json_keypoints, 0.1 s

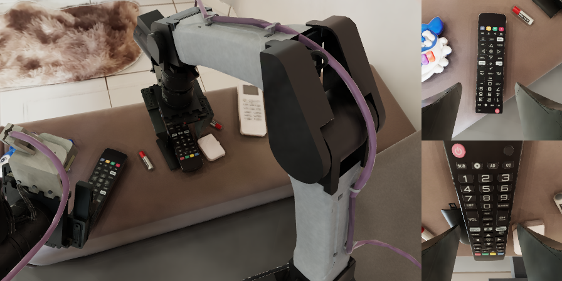R 341 -103 21, -1 -1 -100, 7 -100 1, 67. L 237 105 92, 66 -46 -60, -56 -83 4, 64. Camera 68 5 578, 39 -26 -88, -30 -94 15
{"right": {"points": [342.8, -101.1, 141.1, 338.6, -59.3, 20.6, 344.3, -146.3, 21.7]}, "left": {"points": [158.6, 161.0, 163.7, 214.0, 70.6, 93.6, 260.5, 140.1, 90.7]}}

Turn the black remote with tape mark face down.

{"right": {"points": [345.0, -100.2, 141.8, 342.3, -57.3, 21.5, 347.9, -144.7, 22.1]}, "left": {"points": [166.4, 158.6, 177.7, 220.7, 64.7, 111.4, 266.9, 134.4, 103.6]}}
